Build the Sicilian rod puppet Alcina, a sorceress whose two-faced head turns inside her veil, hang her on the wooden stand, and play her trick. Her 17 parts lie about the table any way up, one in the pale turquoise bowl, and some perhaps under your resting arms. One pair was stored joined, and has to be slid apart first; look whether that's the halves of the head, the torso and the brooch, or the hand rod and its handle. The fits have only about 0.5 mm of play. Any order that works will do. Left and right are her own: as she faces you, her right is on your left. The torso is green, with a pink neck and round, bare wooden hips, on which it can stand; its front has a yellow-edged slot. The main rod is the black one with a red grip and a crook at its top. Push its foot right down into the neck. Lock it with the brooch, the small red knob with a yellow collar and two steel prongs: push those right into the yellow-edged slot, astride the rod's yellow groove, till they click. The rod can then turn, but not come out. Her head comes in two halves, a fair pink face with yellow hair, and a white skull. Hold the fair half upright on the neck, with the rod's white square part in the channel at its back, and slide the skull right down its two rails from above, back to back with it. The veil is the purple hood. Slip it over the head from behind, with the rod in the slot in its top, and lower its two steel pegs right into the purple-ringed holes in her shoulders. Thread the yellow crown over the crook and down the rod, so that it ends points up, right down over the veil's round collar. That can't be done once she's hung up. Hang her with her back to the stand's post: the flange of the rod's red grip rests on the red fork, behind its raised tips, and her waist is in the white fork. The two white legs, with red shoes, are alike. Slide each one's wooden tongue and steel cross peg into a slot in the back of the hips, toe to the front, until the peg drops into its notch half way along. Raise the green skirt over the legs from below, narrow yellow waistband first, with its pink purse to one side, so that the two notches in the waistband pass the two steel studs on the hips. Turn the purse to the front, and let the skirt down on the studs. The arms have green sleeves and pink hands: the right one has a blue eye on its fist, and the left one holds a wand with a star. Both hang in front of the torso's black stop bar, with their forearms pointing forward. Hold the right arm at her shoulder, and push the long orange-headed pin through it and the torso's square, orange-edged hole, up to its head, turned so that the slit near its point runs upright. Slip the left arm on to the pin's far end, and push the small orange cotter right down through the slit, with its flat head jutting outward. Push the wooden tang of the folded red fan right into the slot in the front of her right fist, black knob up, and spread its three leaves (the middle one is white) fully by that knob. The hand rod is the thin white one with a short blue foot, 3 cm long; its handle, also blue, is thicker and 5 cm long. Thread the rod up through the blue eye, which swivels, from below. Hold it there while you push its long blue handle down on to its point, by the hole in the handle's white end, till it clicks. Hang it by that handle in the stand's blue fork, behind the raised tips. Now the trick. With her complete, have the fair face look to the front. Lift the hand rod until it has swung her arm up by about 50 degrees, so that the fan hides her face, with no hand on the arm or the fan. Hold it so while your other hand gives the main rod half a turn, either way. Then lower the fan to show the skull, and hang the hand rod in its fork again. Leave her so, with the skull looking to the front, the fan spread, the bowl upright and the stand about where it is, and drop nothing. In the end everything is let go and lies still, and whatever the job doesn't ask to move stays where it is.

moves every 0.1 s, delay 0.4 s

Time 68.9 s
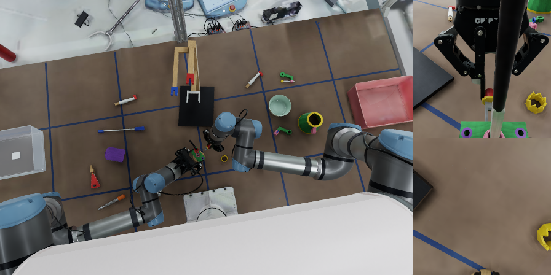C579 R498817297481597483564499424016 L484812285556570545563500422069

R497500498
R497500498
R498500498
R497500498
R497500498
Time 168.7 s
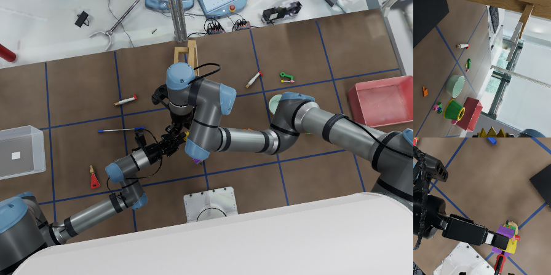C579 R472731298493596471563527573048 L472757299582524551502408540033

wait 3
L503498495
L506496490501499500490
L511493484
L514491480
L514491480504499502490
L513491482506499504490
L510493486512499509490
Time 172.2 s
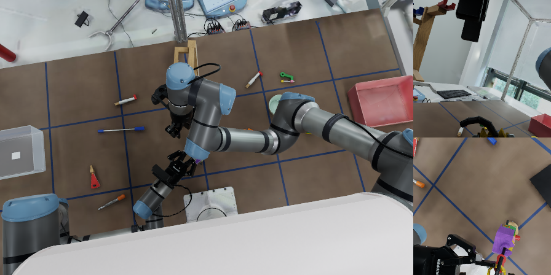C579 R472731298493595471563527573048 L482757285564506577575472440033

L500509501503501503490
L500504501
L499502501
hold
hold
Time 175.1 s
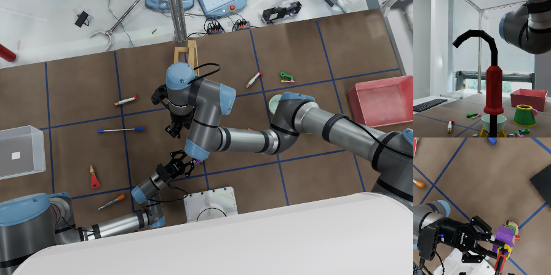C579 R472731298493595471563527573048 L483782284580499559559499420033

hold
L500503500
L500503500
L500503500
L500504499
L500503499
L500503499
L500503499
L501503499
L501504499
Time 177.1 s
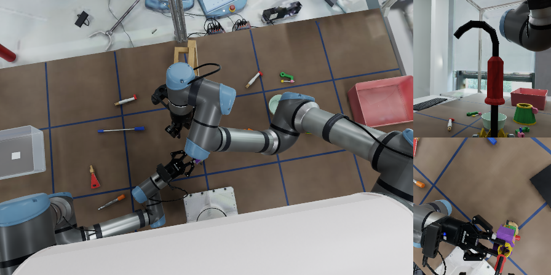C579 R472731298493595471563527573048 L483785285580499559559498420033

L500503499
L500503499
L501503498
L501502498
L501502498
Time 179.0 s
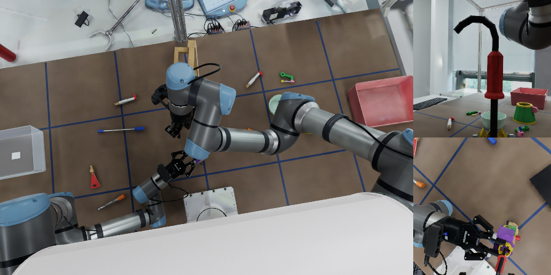C579 R472731298493595471563527573048 L483786284580499559559499420033

hold
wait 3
L500500501500500500515
L500500501500500500515
L500500501500500500515
L500500501500500500515
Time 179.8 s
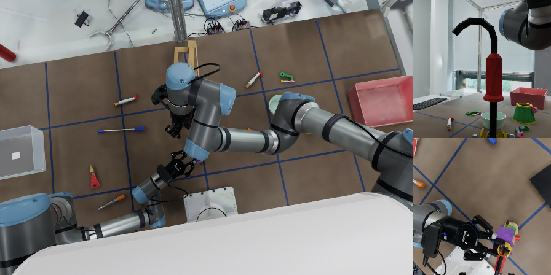C579 R472731298493595471563527573048 L483785284580499559559499420033

L500500501500500500515
hold
hold
hold
hold
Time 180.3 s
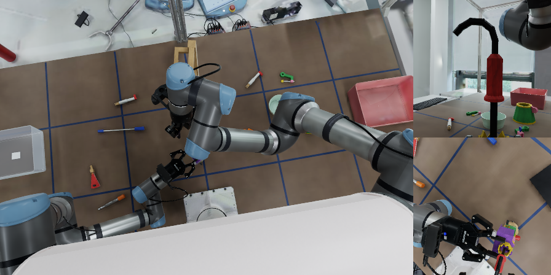C579 R472731298493595471563527573048 L483785284580499559559498420047

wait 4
L494500495
L487500490
L476500481
L467499473
L471499477
L479499483
L487499490
L493499494
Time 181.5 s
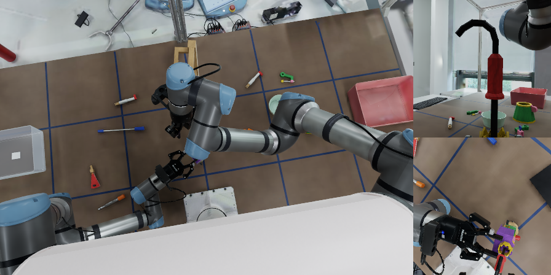C579 R472731298493595471563527573048 L480786283580499559559498420048

L497499497
L498499498
hold
hold
hold
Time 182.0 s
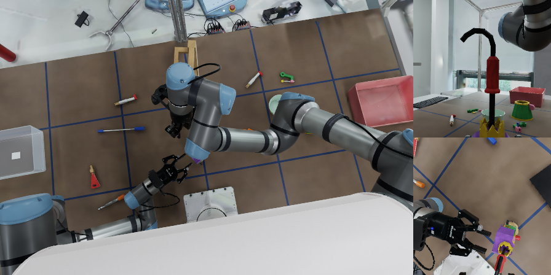C579 R472731298493595471563527573048 L474786278580499559559498420048

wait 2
R511503506502498502483
R521507512503497503483
R541512518508493507483
R558516523512490511490
R573520519518484517495
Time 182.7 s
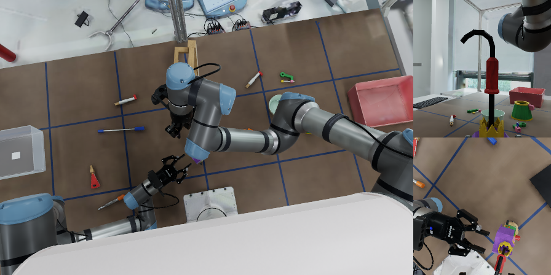C579 R472731298493595471563527573048 L473785278581499559559498419048

R584523513523480522500
R577525489527476526500
R567526466530473529500
R539528442529474528500
R516528428528475527500
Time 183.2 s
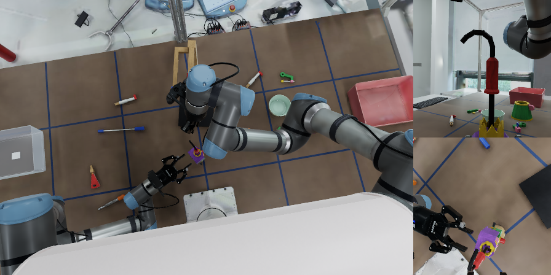C579 R484735303486597479554525580031 L473785278581499559559498419048

R494530438522481522500
R479532453517485517500
R480525471510491512500
R485517483506494507500
R491511491503497504500
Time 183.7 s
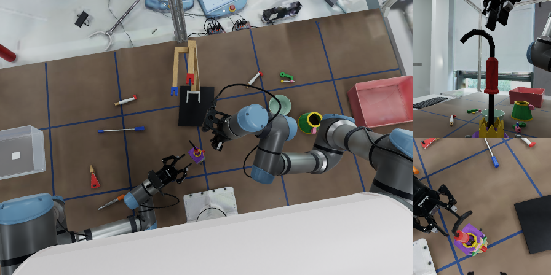C579 R501745293463593501526509596031 L474785278581499559559498419048

R495507496
R498504498
R499503499
R500502499
hold
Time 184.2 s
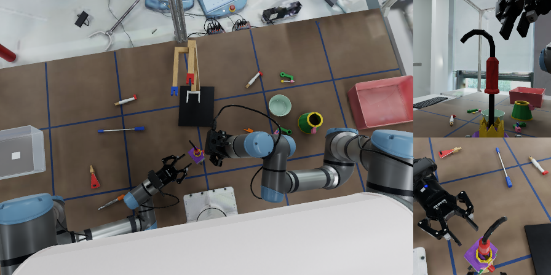C579 R496751284451587507515501599031 L474785278580499559559498419048

hold
hold
hold
hold
R496504501
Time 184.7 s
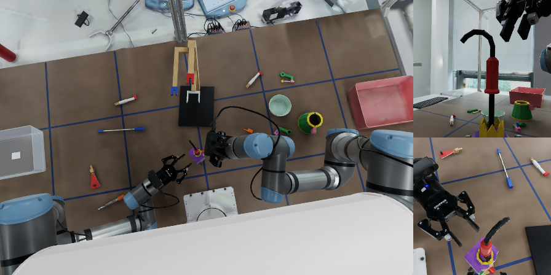C579 R496752283451587507515500599031 L474785278580499559559498419048

R492508501
R488513502
R484515502
R483516502
R486512501
R487512501
R487512501
R487512501
R487512501
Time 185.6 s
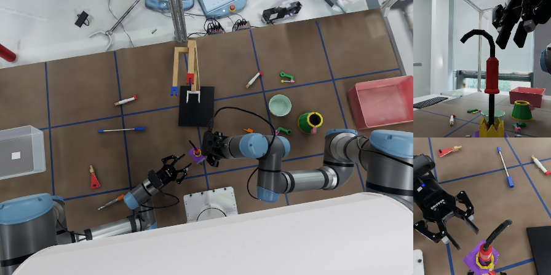C579 R493756284451587507515500599031 L474785278580499559559498419048

R488511501
R489510501
R491507501
R492507501
R493506501
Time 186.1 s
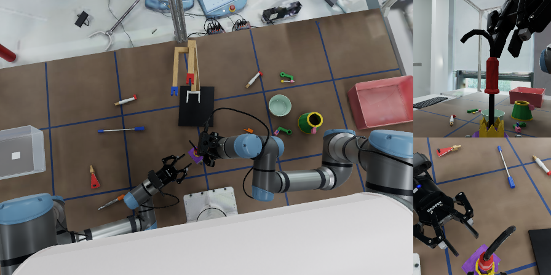C579 R489760284451587507515500599031 L474785278580499559559498419048

R494506500
R494506500
R494506500
R494506500
R495505500
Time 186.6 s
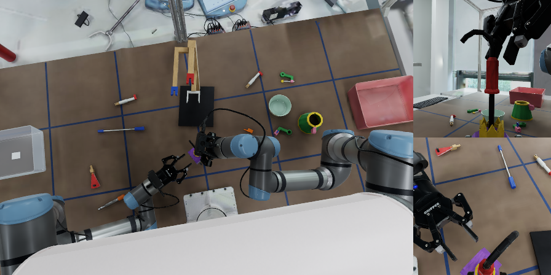C579 R487763285451587507515500599031 L474785278580499559559498419048

R495504500
R496504500
R496503500
R496503500
R496503500
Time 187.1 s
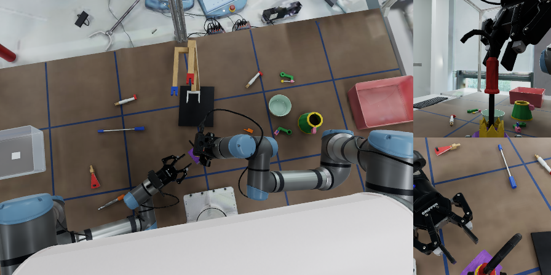C579 R485765285451587507515500599031 L474785278580499559559498419048

R496503500
R497503500
R497502500
R497502500
R497502500
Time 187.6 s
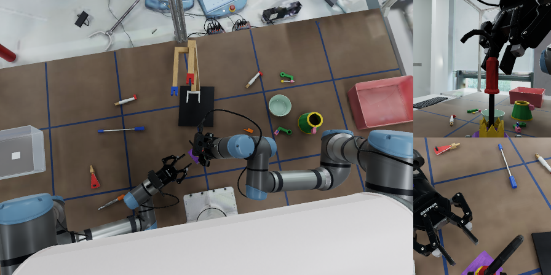C579 R485766285451587507515500599031 L474785278580499559559498419048

R497502500
R497502500
R497502500
R497502500
R497501500
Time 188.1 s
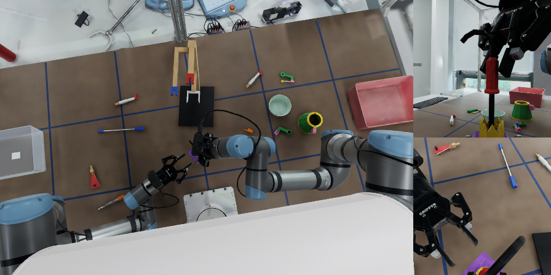C579 R484767285451587507515500599031 L474785278580499559559498419048

R498500500
R498499500
R498499500500499500469
R498499500500499500469
R499499500500499500469
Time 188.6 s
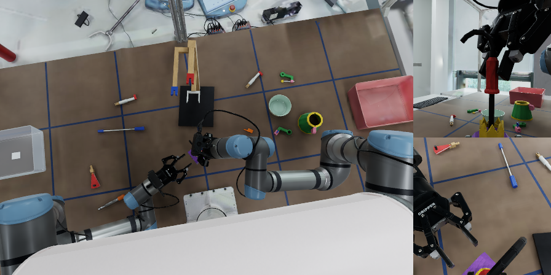C579 R484768285451587507515500599031 L474785278580499559559498419048

hold
R500500501500500500481
R500500501500500500482
R500500501500500500482
R500500500500500500482
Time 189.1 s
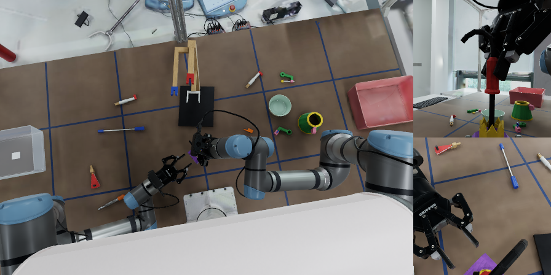C579 R483768285451587507514500599018 L474785278580499559559498419048

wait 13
L490500493497500503500
L480501487495500507500
R500486500 L466502477489500514500
R500473501 L456502470485501520500
R497459518498510499490 L451502466481501525500
R493449537497520499490 L448502464479501529500
R493452560494530499490 L448502464477501531500
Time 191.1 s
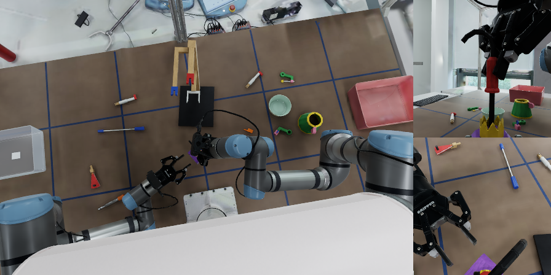C579 R483768285451587507514500599018 L472785276580502559559498420048

R495457578492537499490 L448502465476501532500
R498463578491545499490 L449502465476501532500
R502469573490552499490 L449502466476501533500
R500469560491557497490 L449502465476501533500
R498469551493560495490 L448502465475501533500
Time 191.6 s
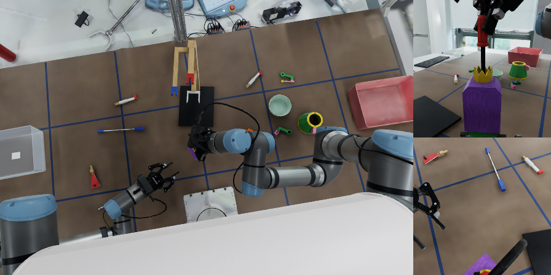C579 R482758292453588510527503596017 L457786267576533555559498419048

R495468543495561492490 L444501464476500533500
R492466538496561490490 L441501462475500533500
R491464534497561489490 L439501460477500530500
R489462532498561488490 L438500459479500528500
R489458528500561487490 L459495480486499519500
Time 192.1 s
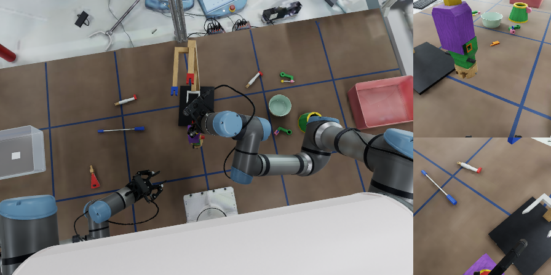C579 R482749310463590522568510573017 L444787257562566543558498419048

R489456526501561487490 L481489502493498511500
R491451520503561487490 L507481531501495502500
R492447516505561487490 L527474554507493495500
R495445508507557489490 L542468571512491489500
R498444501508553490490 L549464581515489486500
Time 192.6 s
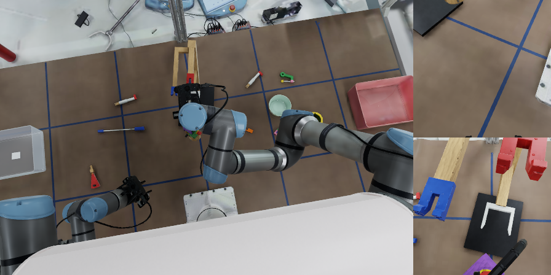C579 R479739321496594533599501511018 L426787246535591523559498419048

R503442492511545494490 L553463587518487483500
R507441484513539497490 L555461591520486482500
R511446489514531500490 L556460592520485481500
R513452497514524502490 L556459593520485481500
R511466511510516502490 L555459592519486482500
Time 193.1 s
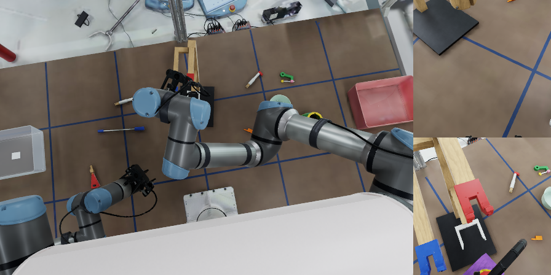C579 R476724325527591530587490452017 L434780261538587532564500424048

R508478525507510502490 L555459592518487483500
R506486531504505501490 L550463583515489486500
R503492533503503500490 L545466575513491488500
R502495525 L532475554509494492500
R501497517 L521484535505496495500
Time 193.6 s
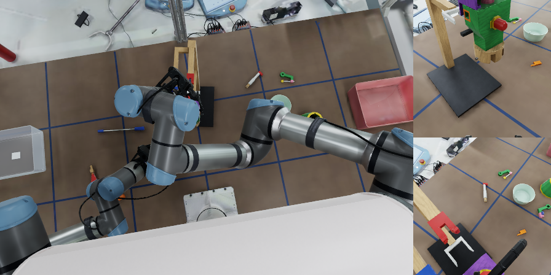C579 R479710323538587531568497426017 L451768288547570554575501434048

R501498511 L511491520503498497500
R501499506 L505495510
R501499504 L502498505
R501499503 L501499503
R501499503 L500499502
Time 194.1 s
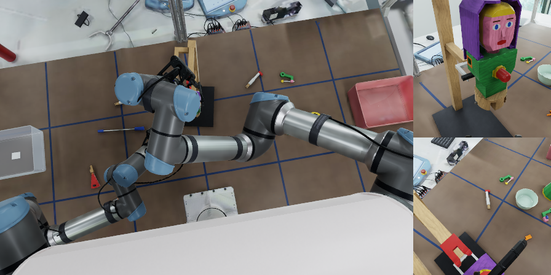C579 R480707331538587532565500424017 L463760308549557566581500441048

hold
hold
hold
hold
hold
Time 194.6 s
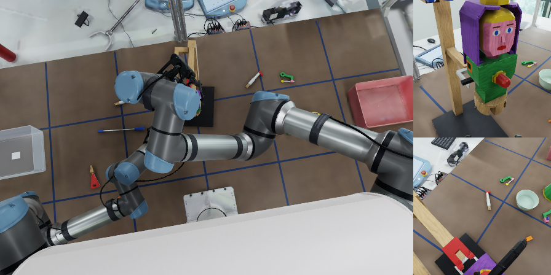C579 R480707332538586532565500424017 L464759310549556567581499441048

hold
R499500499500497500490
R498500498500495500490
R498500498500495500490
R498500498500495501490
R498501498500497501490
R499501498
R499501498
hold
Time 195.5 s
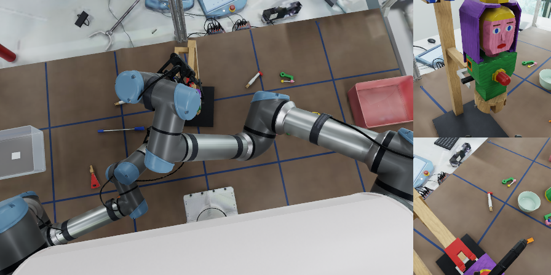C579 R480707332538586534567500426017 L463759310549556567581499441048

hold
hold
hold
hold
hold
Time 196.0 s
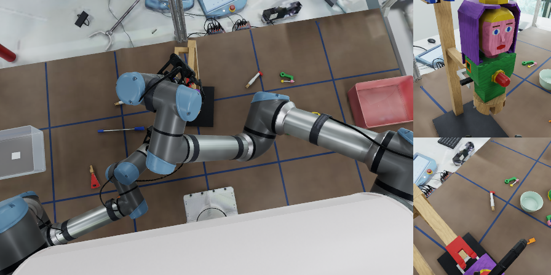C579 R480707332536587534568500427017 L463759310549556567581499441048

hold
R500499502
R500499503
R500499503
R501500504
R501500505
R501500506
R501500506
R501500506
R501500506
R501500506
R501500506
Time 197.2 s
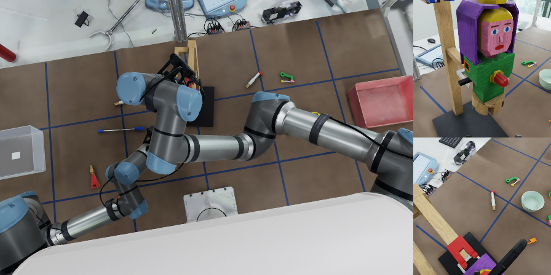C579 R479707332536587535569501427017 L463759310549556567581499441048

R501500506
R501500505
R501501505
R501501505
R501501505
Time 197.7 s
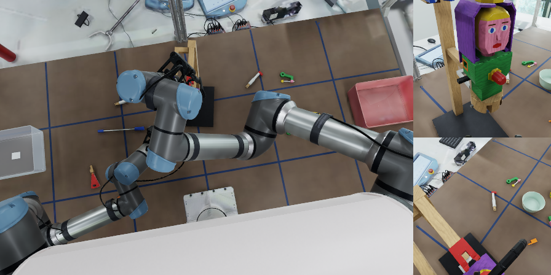C579 R479707333536587535569501427017 L463759310549556567581499441048

R501500506
R501500506
R501500506
R501500506
R501500506
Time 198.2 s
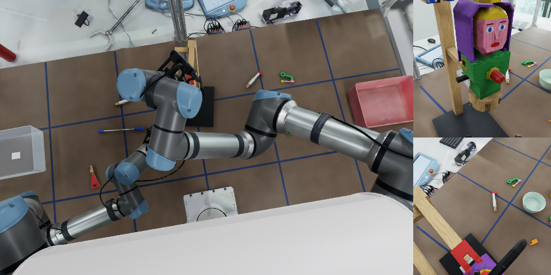C579 R479707334536587535569501427017 L463759310549556567581499441048

R501500506
R501500506
R501500506
R501500506
R501501506
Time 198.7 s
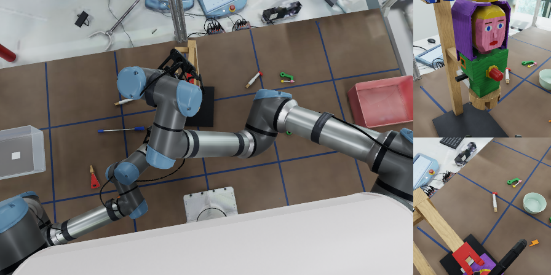C579 R480707336536587534569500427017 L463759310549556567581499441048

R501501506
R501501506
R501500506
R501500506
R501500506
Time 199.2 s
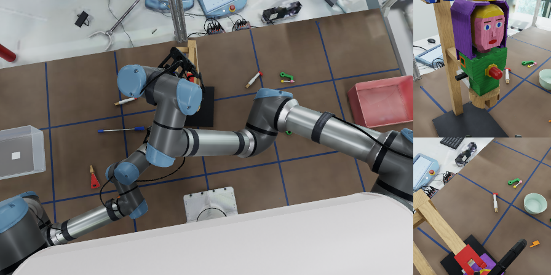C579 R480707337536587535569500427017 L463759310549556567581499441048

R501500506
R501500506
R501500506
R501500505
R501500505
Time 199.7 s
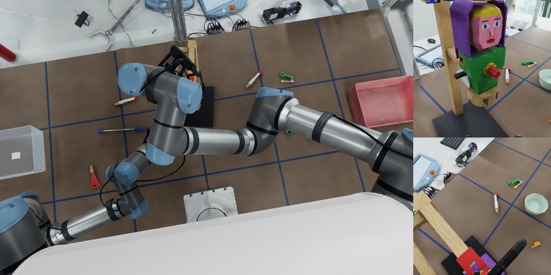C579 R480707338536587535569501427017 L463759310549556567581499441048

R501500505
R501500506
R501501506
R501501506
R501501506
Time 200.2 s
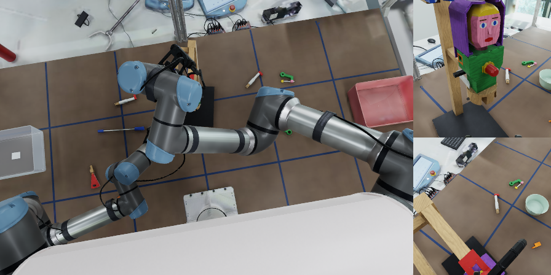C579 R480707339536587535569501427017 L463759310549556567581499441048

R501500505
R501500505
R501500505
R501500506
R501500506
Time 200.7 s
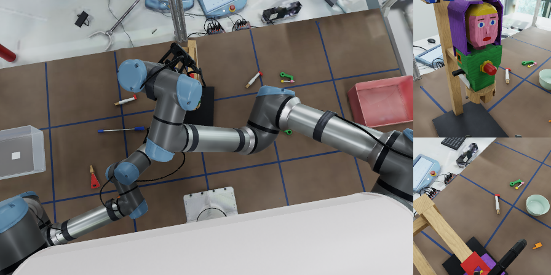C579 R480707340536587535569501427017 L463759310549556567581499441048

R501500506
R501500506
R501500506
R501500505
R501500505
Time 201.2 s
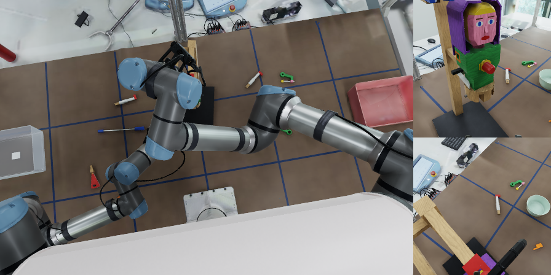C579 R480707341536587535569501427017 L463759310549556567581499441048

R501500505
R501500505
R501500505
R501500505
R501501504
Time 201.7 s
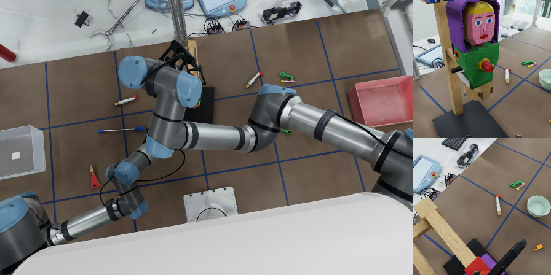C579 R480707342536587535569500427017 L463759310549556567581499441048

R500501503
R500501502
R500501502
R501502501
R501503501
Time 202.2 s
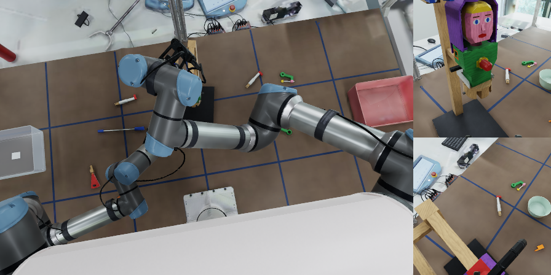C579 R480707343536587535569501427017 L463759310549556567581499441048

R501502500
R500503500
R500502500
R500503499
R500503499
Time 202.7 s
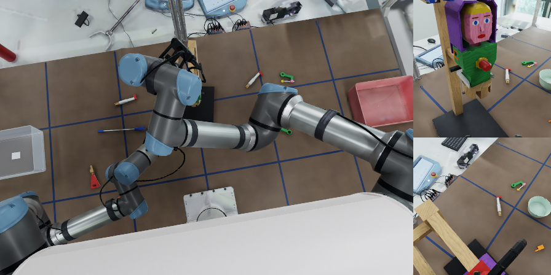C579 R480707344536587534568500427017 L463759310549556567581499441048

R500503499
R500503499
R500503499
R500503498
R500500500
R500500500
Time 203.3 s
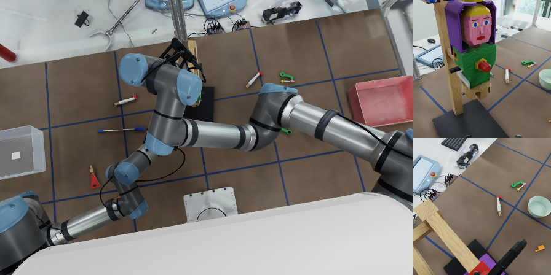C579 R480708344536587534568500427017 L463759310549556567581499441048

hold
R500499500
R500498499
R500497499
R500496498
R500495498
R500494498
R500495498
R499495498
R499495498
R499495498
R499495499
